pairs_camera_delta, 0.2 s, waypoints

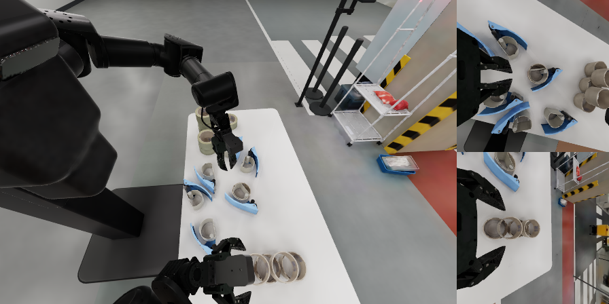R 64 349 482, 64 42 65, 8 80 -59, 95. L 0 70 721, 14 77 63, -89 38 -26, 17. Camera 717, 0 -60 -80

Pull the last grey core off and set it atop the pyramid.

R: rotation rx=+0.0 ry=+0.0 rz=+0.1 | L: position x=-19 y=+44 z=-34 rotation rx=-6.5 ry=-3.3 rz=-9.5 grip=-1
